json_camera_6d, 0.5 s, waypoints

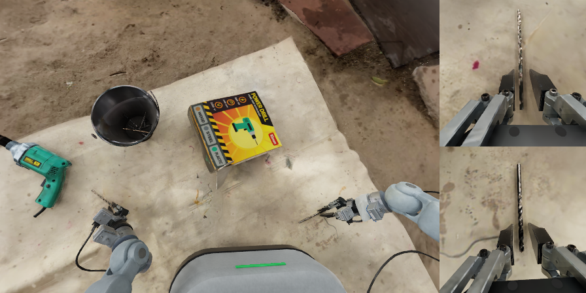R 445 291 843, -54 41 74, -43 -88 17, 21. L -429 234 761, -60 -27 75, 61 -77 21, 20. Camera 852, 12 -18 -98
{"right": {"position": [0.445, 0.291, 0.843], "rotation": [-0.722, 0.225, -0.654, -0.434, -0.884, 0.175], "gripper": 0.021}, "left": {"position": [-0.429, 0.234, 0.761], "rotation": [-0.522, -0.583, -0.622, 0.605, -0.768, 0.212], "gripper": 0.020}}

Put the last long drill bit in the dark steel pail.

{"right": {"position": [0.445, 0.291, 0.842], "rotation": [-0.731, 0.221, -0.645, -0.426, -0.886, 0.180], "gripper": 0.000}, "left": {"position": [-0.428, 0.236, 0.762], "rotation": [-0.525, -0.587, -0.616, 0.605, -0.766, 0.215], "gripper": 0.000}}
